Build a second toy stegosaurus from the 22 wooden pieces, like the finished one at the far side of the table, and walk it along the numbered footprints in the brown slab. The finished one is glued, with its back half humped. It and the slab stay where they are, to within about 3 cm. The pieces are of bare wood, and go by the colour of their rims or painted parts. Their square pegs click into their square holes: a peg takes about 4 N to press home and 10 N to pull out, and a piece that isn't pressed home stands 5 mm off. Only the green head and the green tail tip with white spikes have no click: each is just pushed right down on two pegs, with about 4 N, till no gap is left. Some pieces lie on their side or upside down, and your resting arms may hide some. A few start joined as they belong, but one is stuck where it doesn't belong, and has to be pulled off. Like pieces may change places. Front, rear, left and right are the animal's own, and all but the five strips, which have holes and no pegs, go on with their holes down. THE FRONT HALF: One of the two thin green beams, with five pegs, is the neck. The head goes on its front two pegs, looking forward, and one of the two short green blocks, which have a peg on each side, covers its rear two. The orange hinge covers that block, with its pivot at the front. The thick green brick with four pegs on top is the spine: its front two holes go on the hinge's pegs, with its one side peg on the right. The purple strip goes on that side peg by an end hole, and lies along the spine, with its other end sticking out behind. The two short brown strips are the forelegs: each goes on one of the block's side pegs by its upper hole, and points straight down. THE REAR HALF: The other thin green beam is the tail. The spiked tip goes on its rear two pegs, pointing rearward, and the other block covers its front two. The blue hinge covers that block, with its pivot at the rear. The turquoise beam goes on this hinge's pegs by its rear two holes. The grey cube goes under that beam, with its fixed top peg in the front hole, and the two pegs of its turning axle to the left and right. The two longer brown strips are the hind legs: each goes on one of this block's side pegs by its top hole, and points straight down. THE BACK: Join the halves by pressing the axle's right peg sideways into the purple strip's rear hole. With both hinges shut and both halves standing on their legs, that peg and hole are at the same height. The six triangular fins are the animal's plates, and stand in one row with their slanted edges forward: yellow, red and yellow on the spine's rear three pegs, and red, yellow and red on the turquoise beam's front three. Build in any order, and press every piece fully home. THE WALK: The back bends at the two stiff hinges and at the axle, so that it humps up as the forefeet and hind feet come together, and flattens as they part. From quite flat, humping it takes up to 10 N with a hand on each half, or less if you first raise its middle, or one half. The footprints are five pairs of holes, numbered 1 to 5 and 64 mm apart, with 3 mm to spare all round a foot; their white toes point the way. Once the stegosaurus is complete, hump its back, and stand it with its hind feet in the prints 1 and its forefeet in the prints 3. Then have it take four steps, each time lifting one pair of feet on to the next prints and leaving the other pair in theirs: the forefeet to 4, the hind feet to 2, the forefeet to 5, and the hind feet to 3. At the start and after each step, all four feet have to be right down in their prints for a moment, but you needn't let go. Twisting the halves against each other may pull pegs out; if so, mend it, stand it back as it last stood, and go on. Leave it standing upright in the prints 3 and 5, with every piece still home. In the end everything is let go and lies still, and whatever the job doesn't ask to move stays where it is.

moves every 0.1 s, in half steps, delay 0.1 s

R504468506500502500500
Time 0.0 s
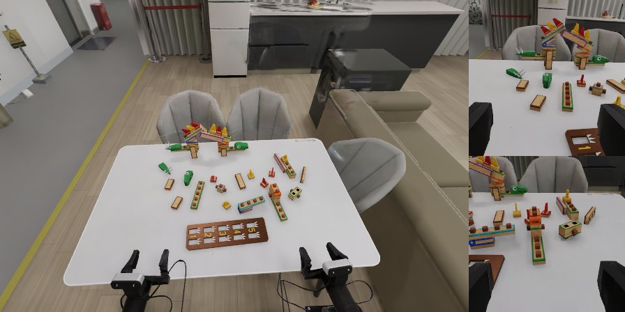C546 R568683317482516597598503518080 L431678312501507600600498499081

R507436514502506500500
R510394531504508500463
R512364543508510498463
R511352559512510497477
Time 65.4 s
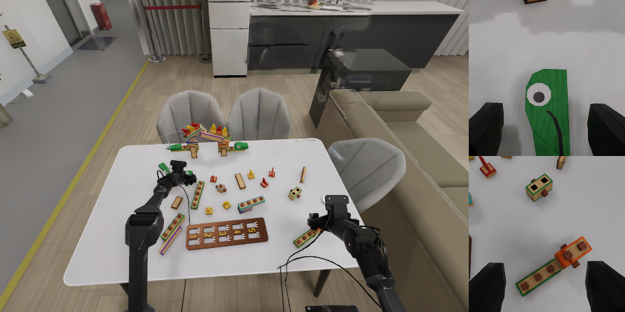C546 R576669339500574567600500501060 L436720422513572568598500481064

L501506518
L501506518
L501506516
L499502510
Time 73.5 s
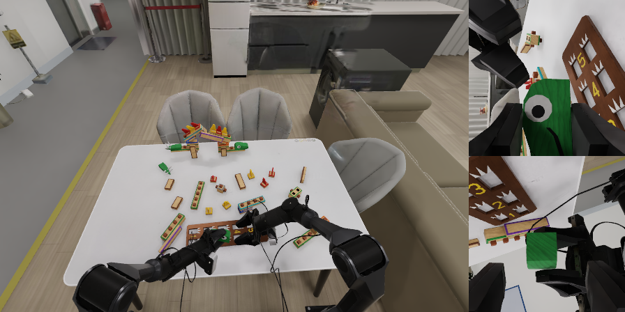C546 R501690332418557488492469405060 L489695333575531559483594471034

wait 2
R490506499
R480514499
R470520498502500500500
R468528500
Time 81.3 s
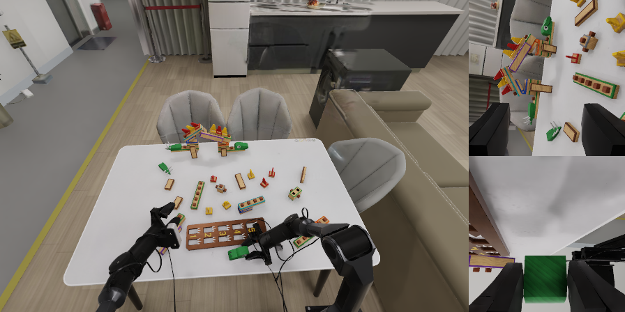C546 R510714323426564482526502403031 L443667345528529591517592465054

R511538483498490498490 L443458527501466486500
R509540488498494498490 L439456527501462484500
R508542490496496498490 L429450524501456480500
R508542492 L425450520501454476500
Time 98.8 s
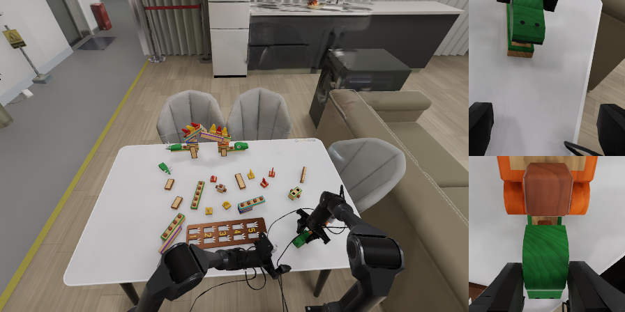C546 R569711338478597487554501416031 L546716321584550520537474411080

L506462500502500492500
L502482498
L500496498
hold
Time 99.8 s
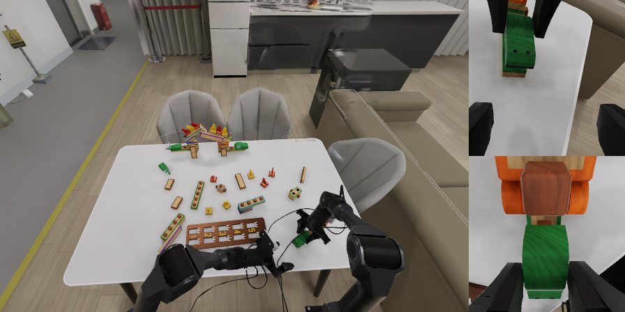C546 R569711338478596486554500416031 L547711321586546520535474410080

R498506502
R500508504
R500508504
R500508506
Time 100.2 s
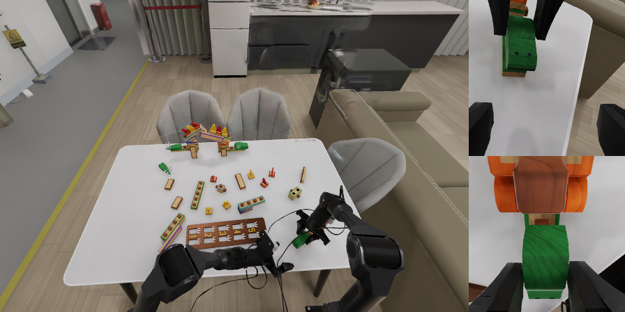C546 R569712337478596486554500416031 L547711320586547520535474410080

R500508506
R500508506
R500508506
R500508506
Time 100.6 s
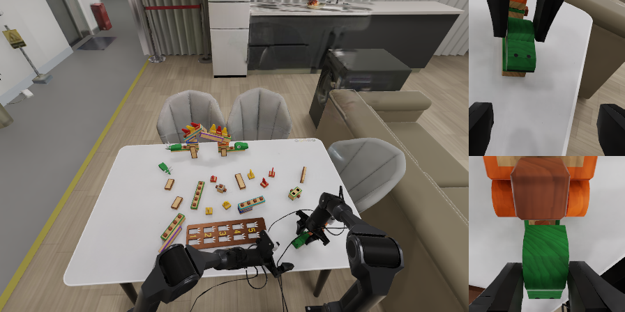C546 R569713337478596486553500415031 L547711320586547520535474410080

R500508506
R500506504
R500504504
R500504504
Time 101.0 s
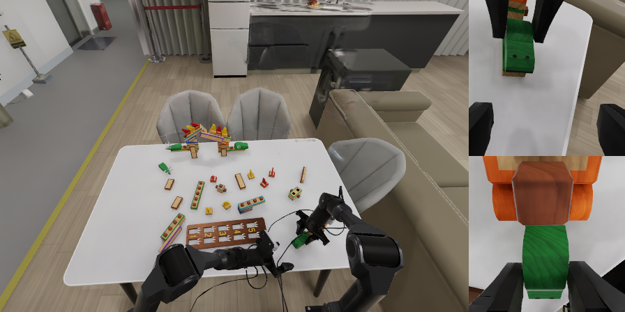C546 R569713338478596486553500415031 L547711320586547520535474410080

R500504504
R500504504
hold
hold
hold
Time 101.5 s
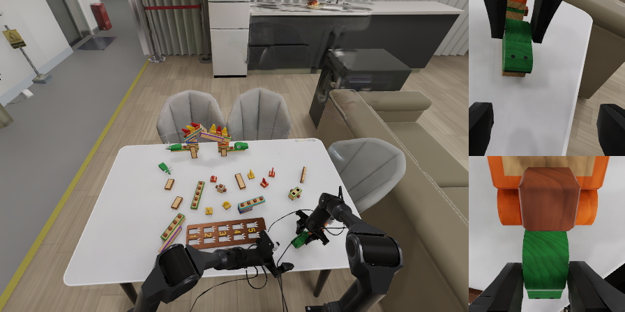C546 R569713338478597487553501415031 L547711320586547520535474410080

hold
R502502500502498498490
R502506500
R502516498
R504524498500500496490
R506534496496500496490
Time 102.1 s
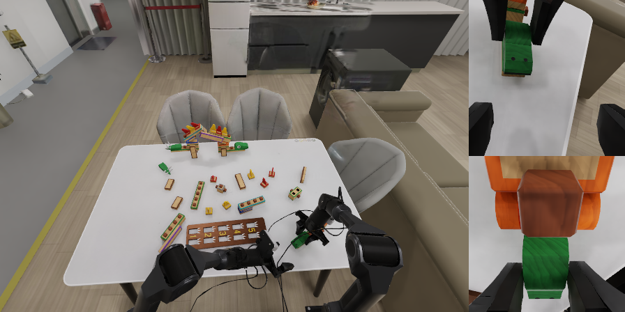C546 R569715338478597488554501416031 L547711320586547520535474410080

R508540490494500496490
R511536487494500494490
R509538480493500490490
R509538482492500492490
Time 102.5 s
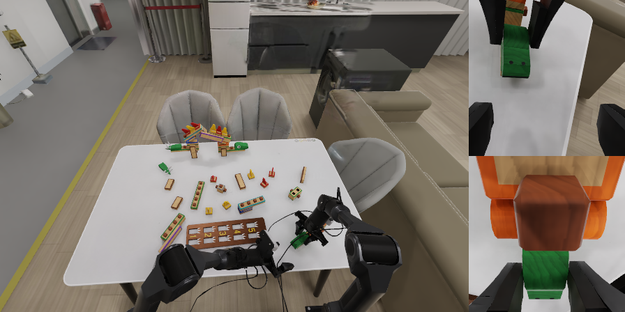C546 R569716338479597488554501416031 L547711320586547520535474410080

R509538482494500492490
R513538487492500498490
R514538491490500501490
R514538491490500501490
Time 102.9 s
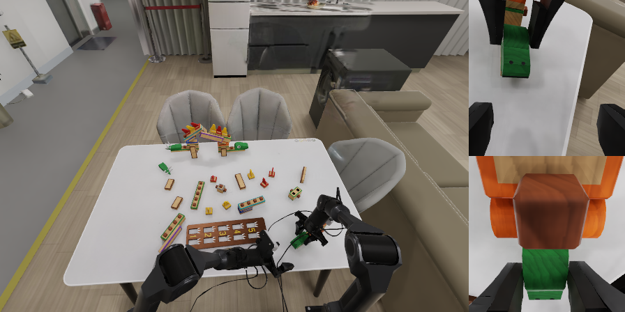C546 R569716338479597488554501416031 L547711320586547520535474410080

R512538491492498500490
R513536489494498496490
R511534487494498494490
R511536487494500494490
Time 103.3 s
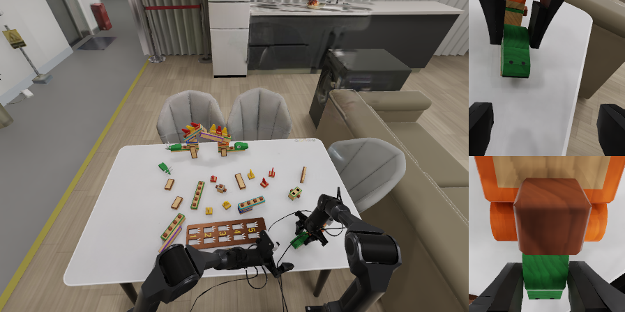C546 R569716338478597487554501416031 L547711320586547520535474410080

R509538486494500494490
R506520490496500496490
R504504494498500498490
R502498496500500498490
R502494496
R502494498
R504496498
R504496498
R504496498
R504496498
R504496498
R502496498
R502496498
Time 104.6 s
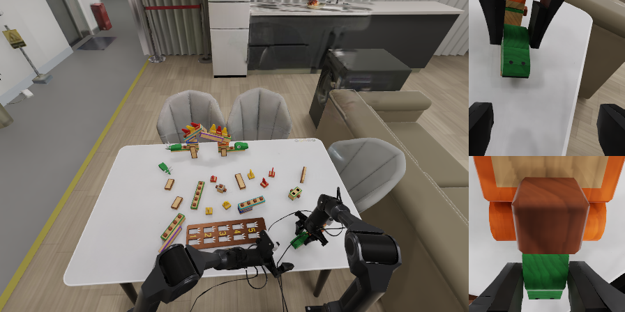C546 R569716338479597487554501416031 L547711320586547520535474410080

R502496498
hold
hold
hold
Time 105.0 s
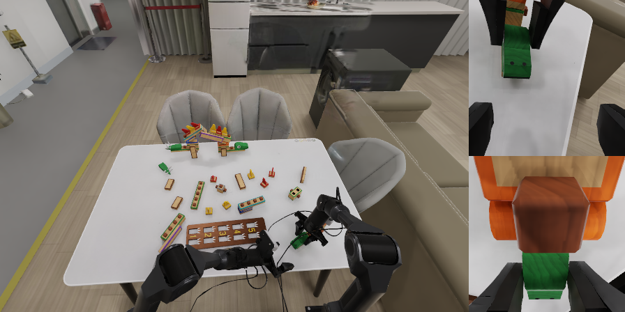C546 R569715338479597487554500416031 L547711320586547520535474410080

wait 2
R500500502500500500521
R500500502500500500521
R502492504500500500517 L489476517504496502500
R504486504 L478454535506490506500
R504488504 L480458531506492504500
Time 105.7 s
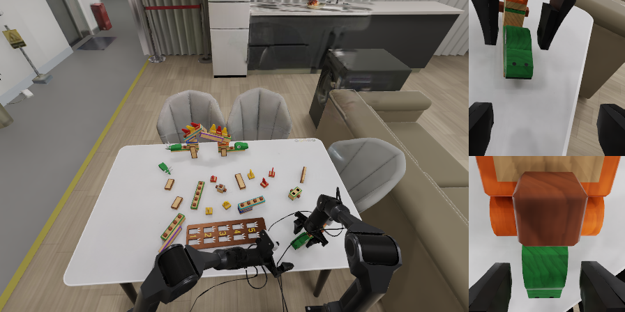C546 R569715337480597486555500416050 L546709321585548522537475410081

R506480508 L470462545508488506500
R508474508 L463466558510484506500
R509468510 L452464572513480511500
R510478508 L465474554510484506500
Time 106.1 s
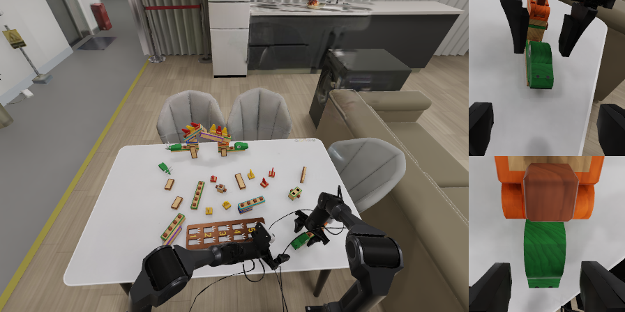C546 R569711338480597486555500417050 L540704329581550530545480413081

R509476510506498498500 L461478554512484509500
R509472510510494499500 L453478560511482511500
R509464512514490497500 L442478569513480513500
R507474512512492499500 L455484554510484508500
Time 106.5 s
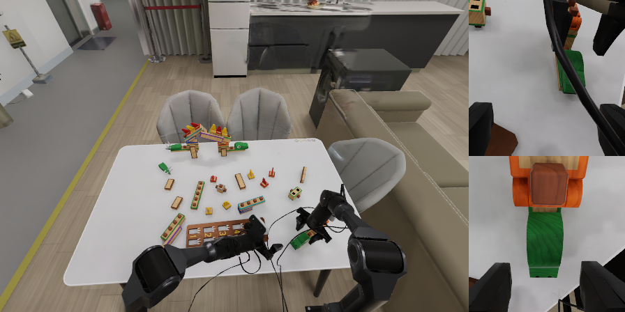C546 R570707338481598489557502418050 L533700337575552540553487416081

R507476512514488497500 L453488550507484510500
R507476514518484497500 L445488551507484512500
R509472514522480495500 L433486561509480514500
R507482514516484497500 L448490547507486512500
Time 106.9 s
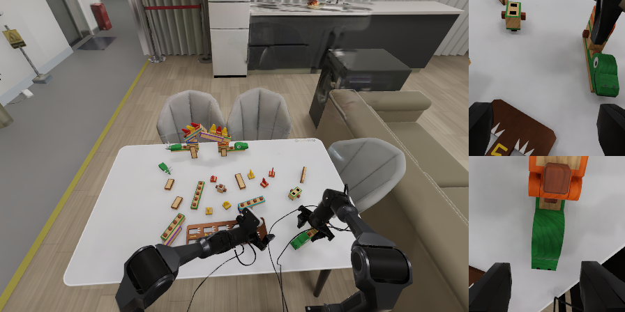C546 R571702339482598496563508422050 L525698345568554549561494421081

R507484514518484495500 L444494543505486512500
R507484516520484493500 L436496543505484514500
R507478518524480491500 L425494550505482516500
R505486518520486495500 L442500537505486514500
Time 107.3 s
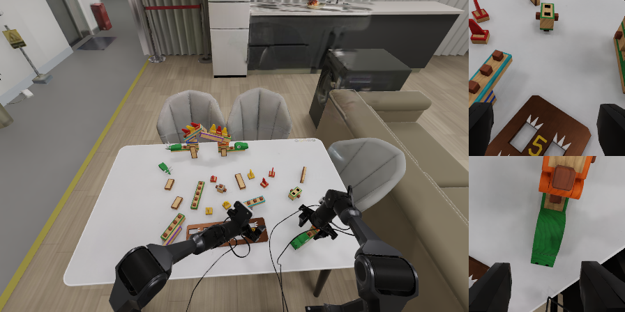C546 R572698339485599502569512429050 L516696352561556556568501426081

R505486518520484495500 L438502533501486514500
R505482518520482493500 L430504535501484516500
R507476520524480491500 L418502538501482518500
R507484520520486493500 L438504529501488516500
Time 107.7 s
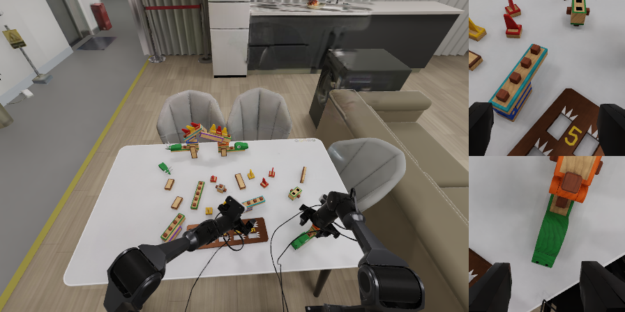C546 R572695339487599509575516436050 L506695358551560562574505433081

R507484520520484491500 L435508525499488516500
R505480520522482491500 L427510524497486518500
R507474520527480489500 L413510526497484520500
R505482522520484491500 L433510521497488516500
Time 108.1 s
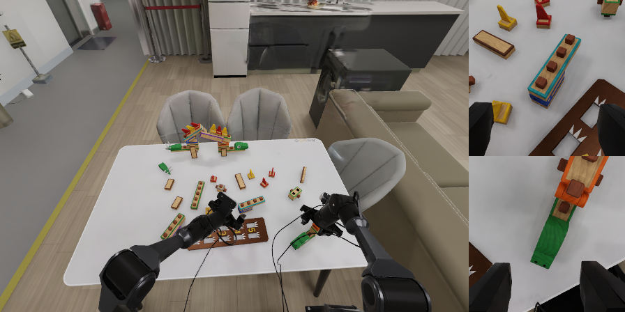C546 R573691339489598517581518444050 L495695362542563565579511439081

R505482522520484491500 L431512515495490516500
R505478524523482489500 L423514512493488518500
R507472524529480489500 L409514513491486520500
R507480526522486491500 L431514511493490516500
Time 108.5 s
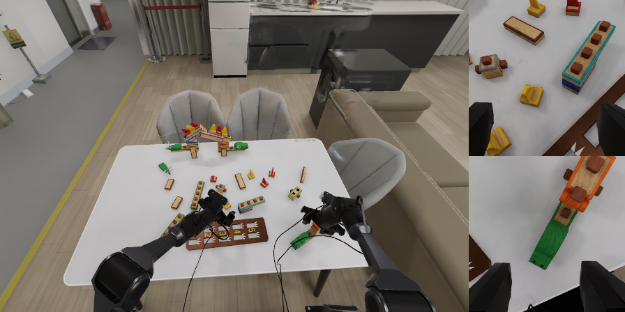C546 R573688339492597524586519453050 L484695364533567567582515445081

R507478526522486491500 L432518503491492516500
R507474526525484489500 L424520500489490515500
R507468526529480485500 L410522497485488517500
R505476526525484489500 L430520498487490513500
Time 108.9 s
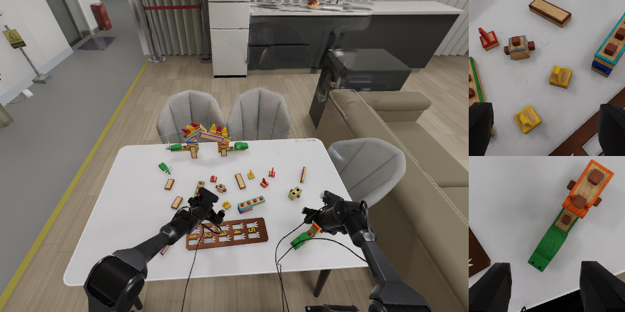C546 R574684338493595531590519462050 L472695365524571566584518449081

R505476528525484489500 L432522491485492513500
R507472528527484487500 L425524486483492513500
R507466528529482485500 L411528481481492515500
R506472530525486489500 L433526485485494511500
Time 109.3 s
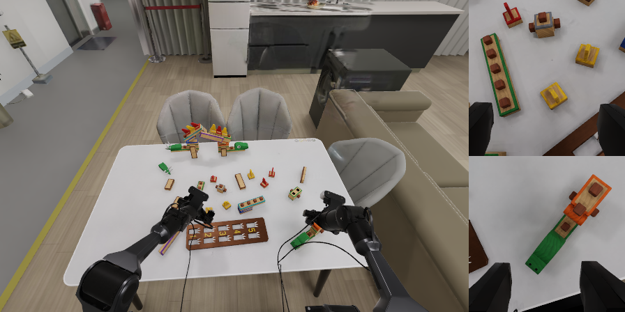C546 R574680338495592538594517471050 L461696363517576562586520452081

R504472530525486487500 L437528477484496509500
R504468530527484487500 L430530468480494507500
R506462530531482484500 L418534462476494507500
R506470530527486487500 L439530469480496507500
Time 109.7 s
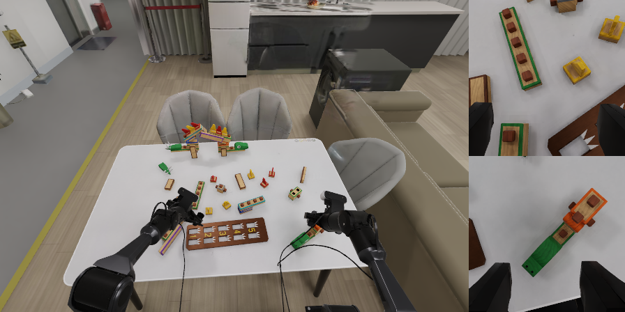C546 R575677337496589545597514480050 L450698360513581558587519455081

R506470530527486487500 L444534463478500501500
R504466530527486485500 L440538455476500499500
R504462532529484485500 L435542447474502497500
R506460532531484484500 L441548443476502491500
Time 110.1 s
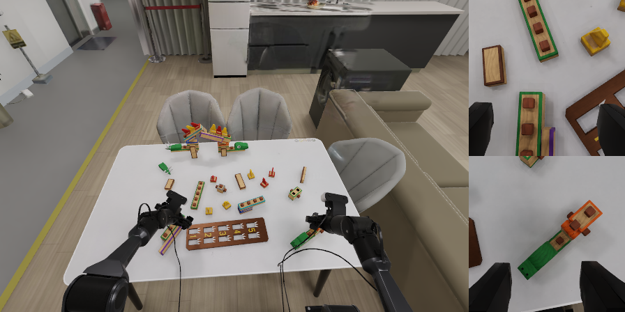C546 R575674336498586552599510488050 L440700355512585552588515455081

R504462530531484484500 L451550443479504485500
R504468532527488487500 L470544454483504487500
R504470534525490489500 L484544463485504487500
R504472534525490489500 L492548470487502485500
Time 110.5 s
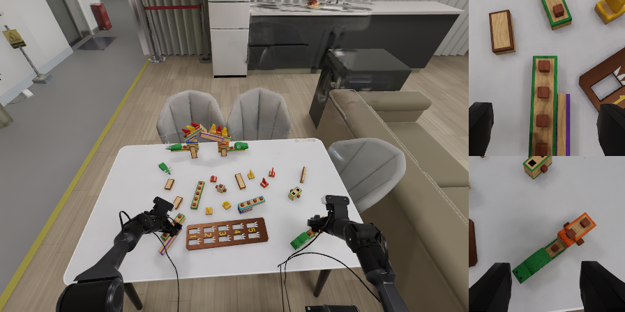C546 R575671335499582558600505495050 L432703350516586549589510455081

R504474536522492491500 L499544474487504485500
R504480536522492491500 L503548478489504487500
R504484536520494491500 L505550482487502489500
R504486536520496493500 L505552482487502489500
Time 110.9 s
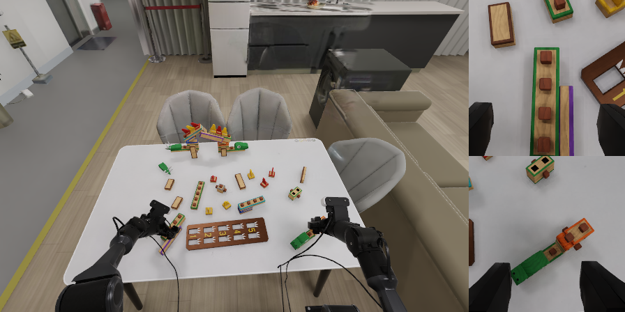C546 R576671334499579561600501500050 L430706348519585550589507454081

R504484538518496495500 L507544484487502489500
R502480538518498497500 L511542485488502491500
R502478540518498497500 L513542485486502491500
R502480538516498497500 L513546485486502491500
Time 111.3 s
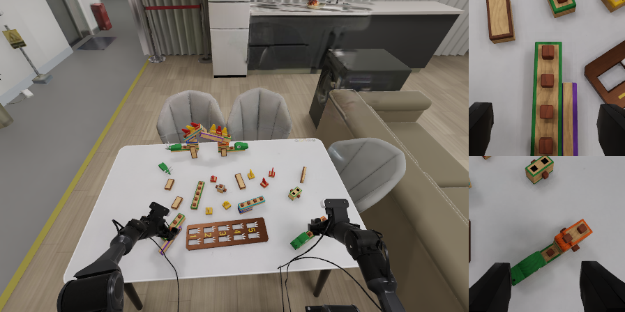C546 R576671334500579562600500501050 L429709348519584550589507455081

R502480538516498499500 L515546485486502491500
R502482534514500499500 L517542485486504491500
R501486528510500499500 L517536485487504489500
R501488522508500498500 L517532483487504489500
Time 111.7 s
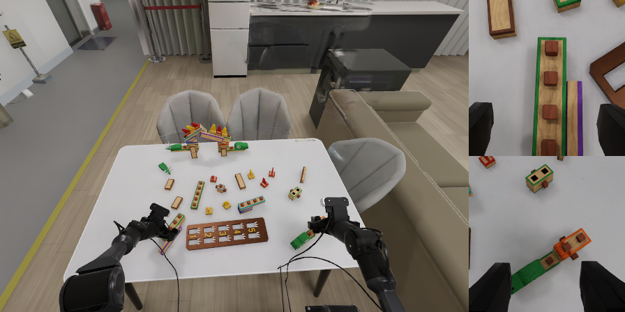C546 R576670337500576565600499501050 L429711349518585550589507455081

R499490514 L517528483487504489500
R500492508 L519528481486504491500
R500494504 L519528481486504491500
L517522483488502491500
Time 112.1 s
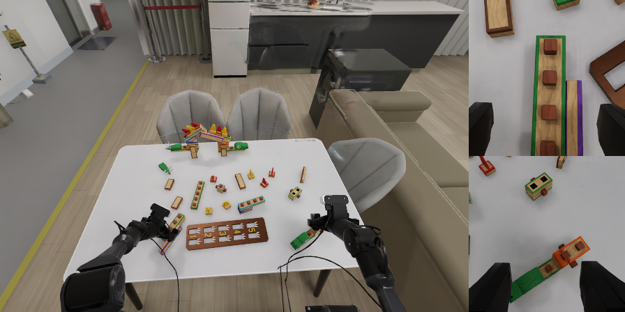C546 R576669339500574567600498502050 L429713348519585548589506455081

L513514487492502492500
L510508491494502494500
L508504494
hold
